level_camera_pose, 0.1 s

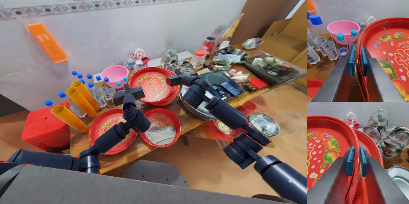R 131 461 578, -25 50 83, 95 -2 30, 10. L -159 482 486, -22 41 88, 95 -11 29, 9. Base. Head 7 53. Camera 715, 0 79 61, 100 0 0
R533615395475550583595498530010 L460621371478541588595489529009 B500500500 E500500

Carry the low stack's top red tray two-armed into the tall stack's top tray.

R535614396476550583596497529000 L462620374479541589595487528000
